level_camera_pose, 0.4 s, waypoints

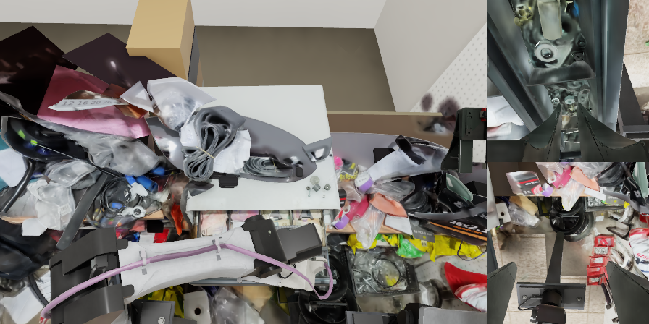R 407 486 260, 0 87 49, 100 1 -1, 87. L 11 730 126, 5 100 4, -18 4 -98, 14. Camera 1953, 1 88 47, 100 -1 0
R602622315500587549600501499087 L503682281505600504482504402014

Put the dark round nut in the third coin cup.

L501683281503600505483505402013
